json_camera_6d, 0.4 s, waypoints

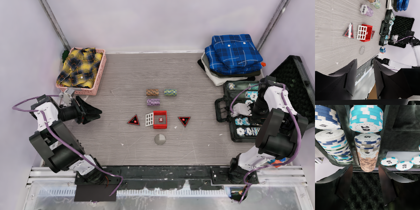R 502 66 959, 18 53 83, 4 -85 53, 49. L -269 35 905, 72 -23 65, 42 -61 -68, 33. Camera 955, -2 -50 -87
{"right": {"position": [0.502, 0.066, 0.959], "rotation": [-0.983, 0.066, 0.171, 0.036, -0.846, 0.531], "gripper": 0.049}, "left": {"position": [-0.269, 0.035, 0.905], "rotation": [-0.554, -0.761, 0.339, 0.419, -0.606, -0.676], "gripper": 0.033}}

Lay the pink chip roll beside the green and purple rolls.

{"right": {"position": [0.503, 0.071, 0.974], "rotation": [-0.983, 0.063, 0.175, 0.037, -0.856, 0.515], "gripper": 0.048}, "left": {"position": [-0.269, 0.036, 0.905], "rotation": [-0.553, -0.761, 0.339, 0.419, -0.605, -0.677], "gripper": 0.034}}
